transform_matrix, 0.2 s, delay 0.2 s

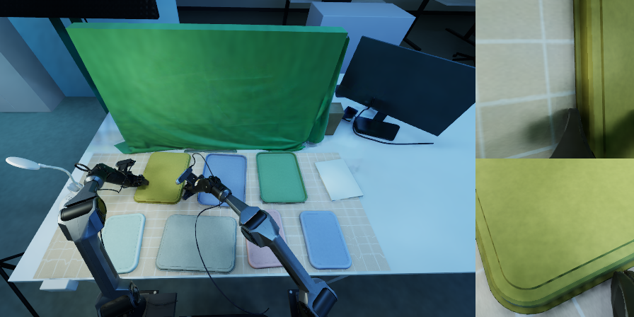R 462 198 14, 33 64 -69, 87 -48 -4, 0. L 478 413 24, 34 -32 -88, -5 -94 32, 54. Camera -43 -36 870, 63 -2 -78, 0 -100 2
right matrix: 0.359 0.874 0.328 0.462 0.594 -0.485 0.641 0.198 0.719 -0.036 -0.694 0.014; gripper: 0.000
left matrix: 0.939 -0.054 0.341 0.478 0.063 -0.945 -0.322 0.413 0.339 0.323 -0.883 0.024; gripper: 0.054

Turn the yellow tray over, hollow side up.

right matrix: 0.359 0.877 0.318 0.459 0.601 -0.478 0.640 0.203 0.714 -0.039 -0.699 0.011
left matrix: 0.943 -0.055 0.328 0.476 0.058 -0.945 -0.323 0.395 0.327 0.324 -0.888 0.021
